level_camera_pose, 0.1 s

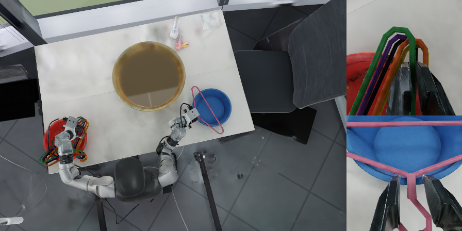R 118 1388 285, 62 69 36, 50 1 -87, 26. L -500 1361 223, 19 83 53, 95 -2 -32, 7. Camera 1478, 0 98 20, 100 0 0
R529847321562569536550501413026 L375840306519583553595498468007

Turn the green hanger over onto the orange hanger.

R529849321562570536550500413027 L375842306519583553595498468000
